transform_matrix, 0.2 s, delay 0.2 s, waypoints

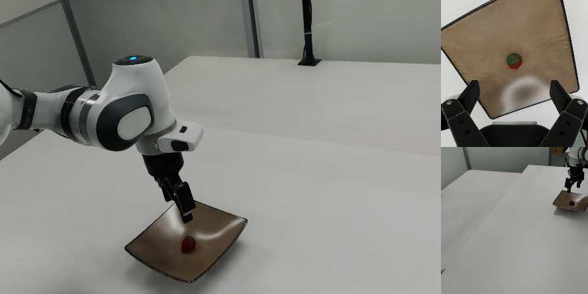R 526 -18 135, 0 -1 -100, -41 -91 1, 90. Camera 47 -607 739, 63 57 -53, 58 -80 -17
matrix: 0.913 -0.408 0.004 0.526 -0.408 -0.913 -0.010 -0.018 0.008 0.007 -1.000 0.135; gripper: 0.090

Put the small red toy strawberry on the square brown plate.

matrix: 0.915 -0.403 -0.007 0.525 -0.403 -0.915 0.003 -0.018 -0.008 0.000 -1.000 0.141
